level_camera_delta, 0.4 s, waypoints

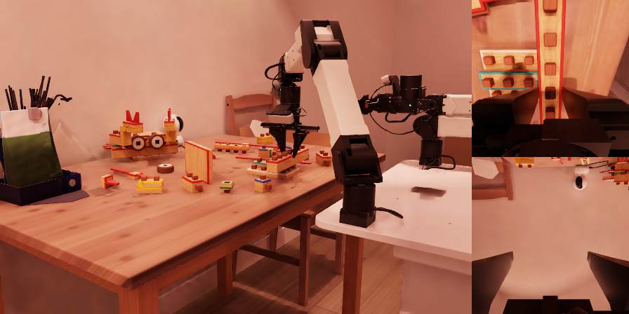R 391 144 1496, -80 5 60, -60 -3 -80, 88. L 154 266 1294, 0 100 0, 86 0 -51, 31. Camera 334, 0 21 98, 100 0 0

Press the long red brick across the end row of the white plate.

R500500500 L497505501500500500488
